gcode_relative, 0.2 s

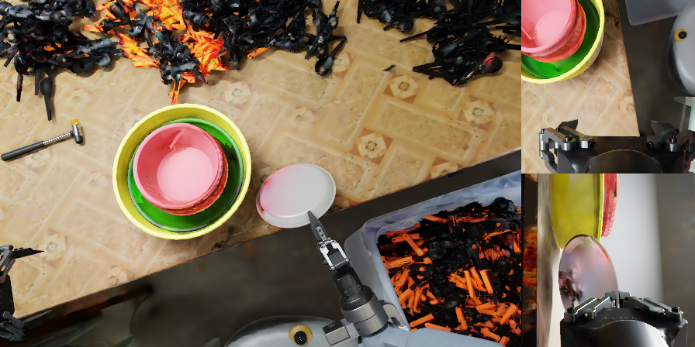R 439 -19 105, 86 47 19, -17 -8 98, 5. L 309 445 206, 24 -19 -95, -96 -17 -21, 102. Camera 328 25 865, 25 7 -96, 1 -100 -7

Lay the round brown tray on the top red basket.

T1 G91 G1 X-2.2 Y-11.5 Z34.9 A0.2 B0.2 C0.0 S0.0
T2 G91 G1 X0.0 Y0.0 Z0.0 A0.0 B0.0 C0.0 S102.7
